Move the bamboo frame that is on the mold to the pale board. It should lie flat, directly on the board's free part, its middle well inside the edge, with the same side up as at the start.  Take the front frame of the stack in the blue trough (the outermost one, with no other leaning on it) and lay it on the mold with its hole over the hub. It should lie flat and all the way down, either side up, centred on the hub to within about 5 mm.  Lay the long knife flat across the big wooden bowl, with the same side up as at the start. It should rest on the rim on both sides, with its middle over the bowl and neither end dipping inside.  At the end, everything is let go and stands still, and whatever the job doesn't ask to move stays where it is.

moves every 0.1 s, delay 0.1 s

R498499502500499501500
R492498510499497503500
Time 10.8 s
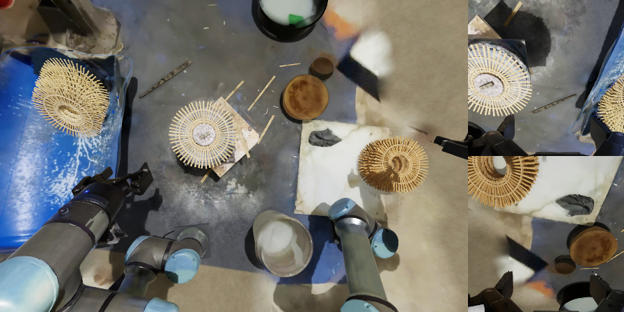C586 R662632274499588548400502493088 L437629252497587549401502490088

R482496520498493506500
R470495532497490510500
R458495540496487513500
R447496548494485515500
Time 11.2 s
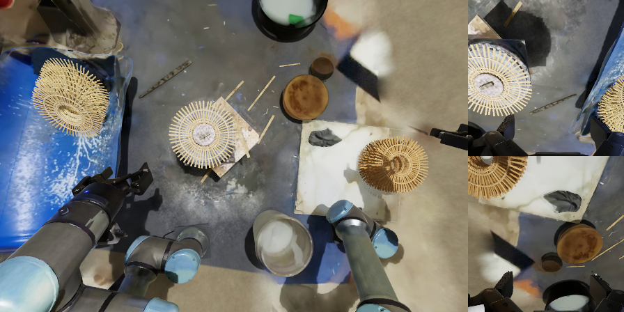C586 R654630282487588545401493484088 L437629252497587549401502490088

R434499553492482517500
R421503556490481518500
R408510556488480519500
R395516552486480518500
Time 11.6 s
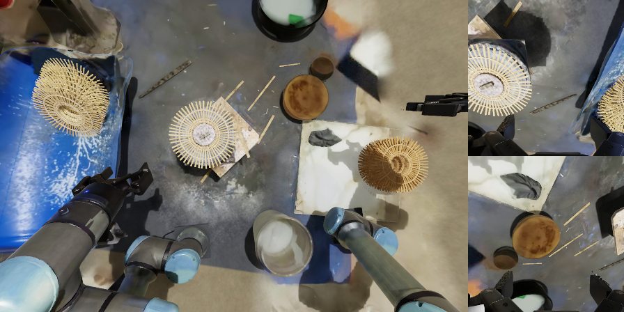C586 R630630301460587530411470465088 L437629252497587549401502490088

R384523546484480517500
R374530536482481516500
R369537525481481514500
R367543512480482512500
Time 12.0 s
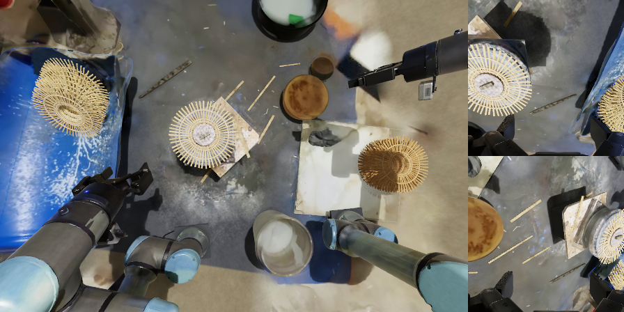C586 R587639316438579499430445454088 L437629252497587549401502490088

R369547500480483510500
R375549488481486508500
R386548480483487506500
R401545474485489504500
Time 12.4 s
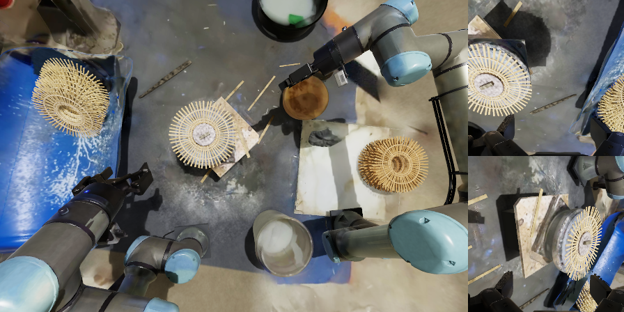C586 R541656316432566468447426458088 L437629252497587549401502490088

R419539474487491503500
R440530477490494501500
R464519485494496501500
R484509493497498500500
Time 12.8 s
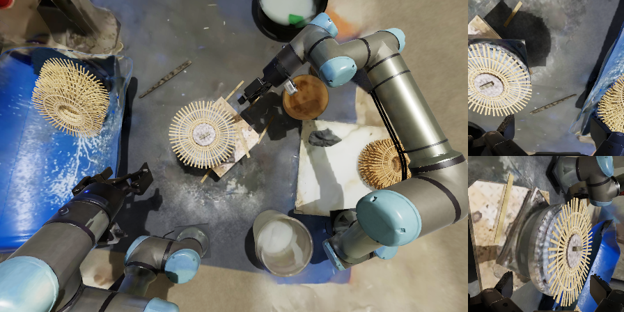C586 R515668308434559452454419464088 L437629252497587549401502490088

R496503498
hold
hold
hold
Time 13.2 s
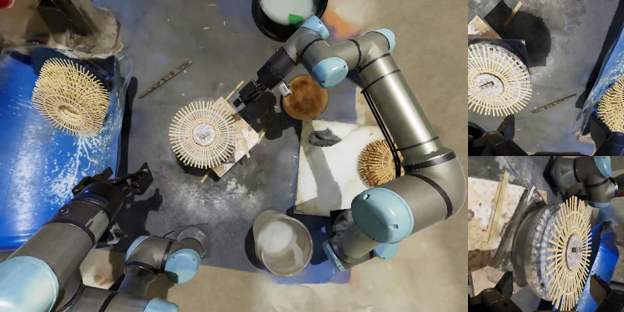C586 R511670306435557450454418466088 L437629252497587549401502490088

R497504498496500506460
R495508495491500512460
R494511494487500517460
R494511495487500517460
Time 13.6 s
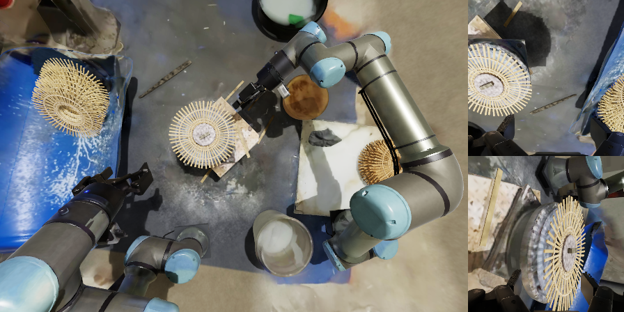C586 R510671305432551447460414469071 L437629252497587549401502490088

R494510495488500517476
R493508495489501516483
R493507495490501513500
R492506495491500511500
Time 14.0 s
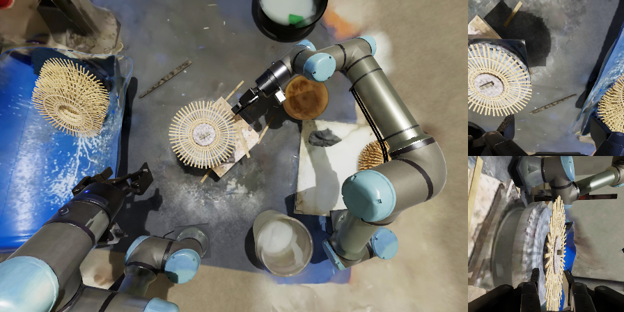C586 R507675302423523441481403486030 L437629252497587549401502490088

R491504494493500509500
R489503492495500507500
R489502492497500505500
R489501493498500503500
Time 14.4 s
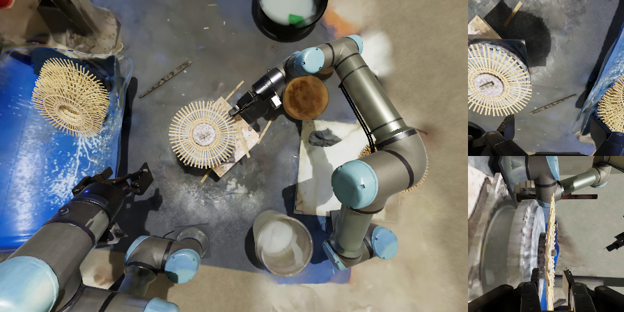C586 R504677300421511439491401494030 L437629252497587549401502490088

R491500494
R493500495
R496500497500500501470
R498499498500500501470
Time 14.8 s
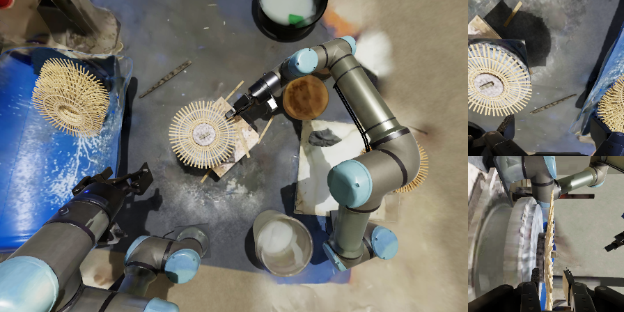C586 R501677297421507439494400496030 L437629252497587549401502490088

R499499499500500501471
R500500500500500500487
R500499500500500500492
R500499500500500500492
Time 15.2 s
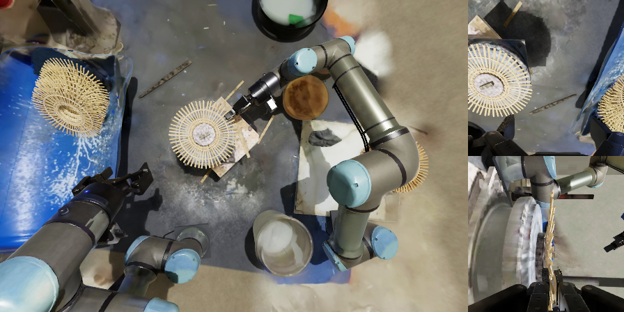C586 R500677297421507439495400496008 L437629252497587549401502490088

R500499500500500500492
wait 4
R500494500
R500488500
R500482500
R500480500
R500481500
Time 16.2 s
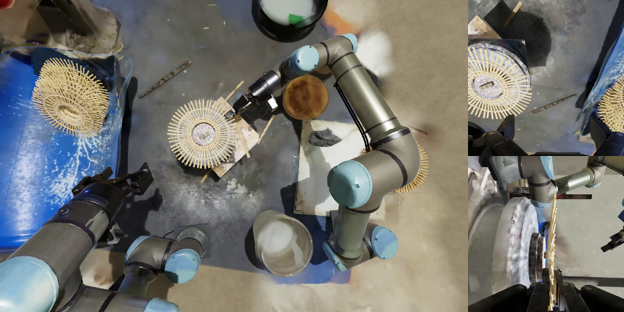C586 R500673297421507439495400496008 L437629252497587549401502490088

R500482500
R500488501
R500494501
hold
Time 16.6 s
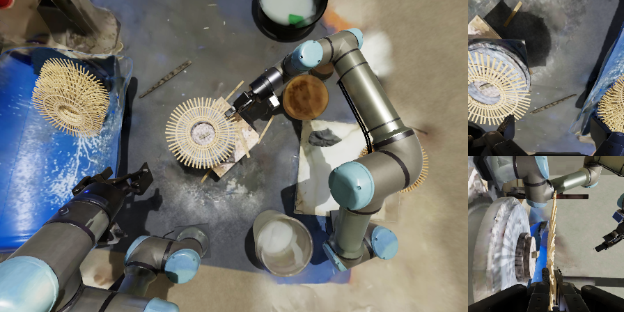C586 R500668297421507439495400496008 L437629252497587549401502490088

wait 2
R507497499502499500493
R527491495508497502493
R557485489516493504493
R585481482524490505493
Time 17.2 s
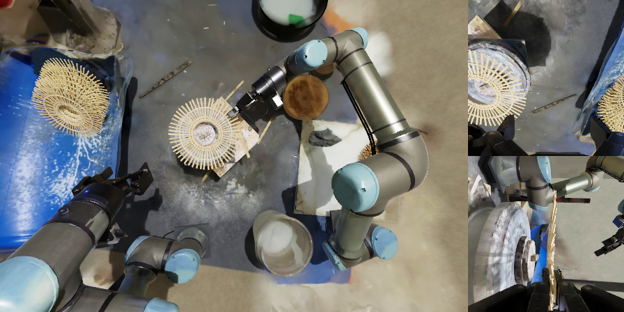C586 R506667296422509438496401490008 L437629252497587549401502490088

R605484474530487505493
R617491466533485503493
R622501459534484501493
R619510455533484498493
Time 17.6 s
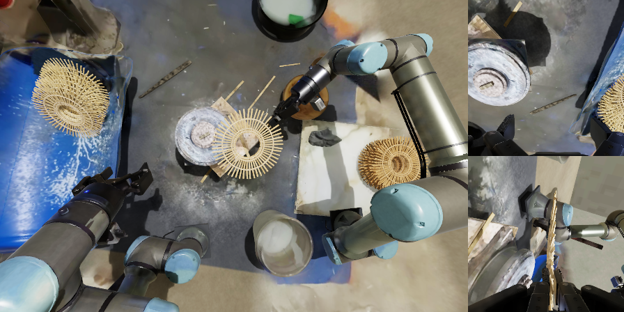C586 R544662286432530432506411455008 L437629252497587549401502490088

R609517455530485496493
R593520459525486495493
R572519467519489495493
R545513479512493496493
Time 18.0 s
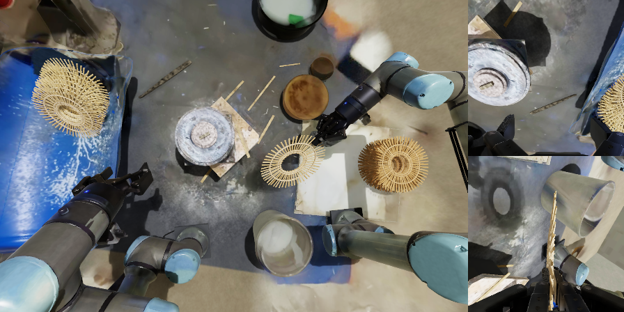C586 R581668271447556437514432428008 L437629252497587549401502490088

R520507491505497498493
R505502498
hold
hold
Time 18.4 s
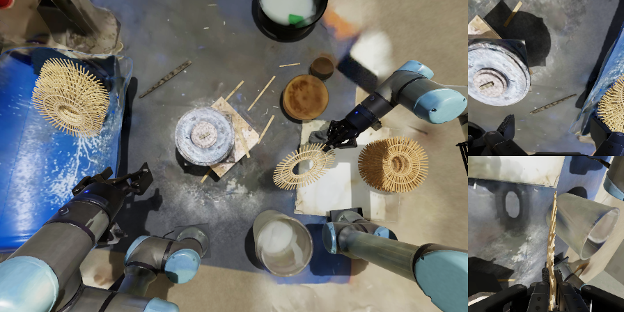C586 R590670267451562439516437424008 L437629252497587549401502490088

hold
R513513503497501497493
R546547507490504490493
R589588504480506482493
R619613489472506478493
